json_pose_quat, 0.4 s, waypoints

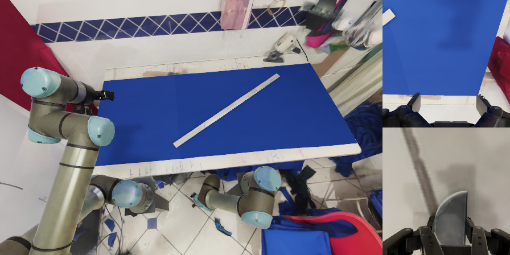R -4 -21 -851, -5 -3 -100, 47 -88 0, 50. L 367 380 435, 50 -1 -87, 1 100 -1, 87. Camera -123 30 1021, 47 -3 -88, -10 -99 -2
{"right": {"position": [-0.004, -0.021, -0.851], "rotation": [0.007, 0.970, 0.242, -0.029], "gripper": 0.050}, "left": {"position": [0.367, 0.380, 0.435], "rotation": [0.258, 0.001, 0.966, -0.007], "gripper": 0.087}}

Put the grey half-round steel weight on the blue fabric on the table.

{"right": {"rotation": [0.009, 0.970, 0.242, -0.026], "gripper": 0.010}}
